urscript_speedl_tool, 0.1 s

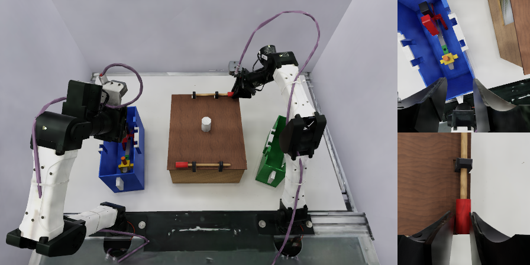R 138 731 618, -80 59 9, -1 -17 99, 18. L -238 614 370, 16 78 61, 97 0 -25, 35. Camera 944, 0 86 51, 100 0 0

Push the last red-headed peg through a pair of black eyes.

speedl(in_tool([0.010, 0.005, 0.013, 0.00, 0.00, 0.00]), a=5) # right
rq_move(255) # right
speedl(in_tool([0.000, 0.000, 0.000, 0.00, 0.00, 0.00]), a=5) # left
rq_move(150) # left
